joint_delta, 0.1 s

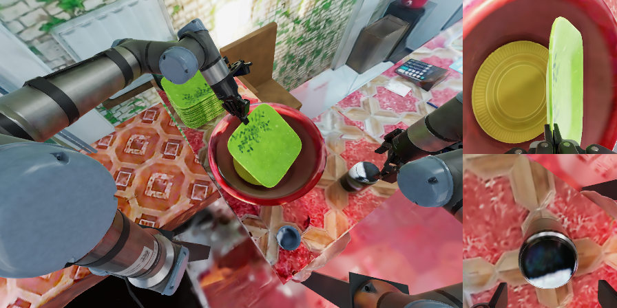R joints -65 -77 -126 -64 94 124, 390 -334 372, 1 9 -100, -99 17 0, 87. L joints -93 -101 -97 -87 61 29, 472 94 416, -26 -48 -84, -40 -74 54, 4. Camera 72 3 962, 43 18 -88, 20 -97 -10

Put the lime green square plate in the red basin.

R500500500500500500501 L484497492513499498496
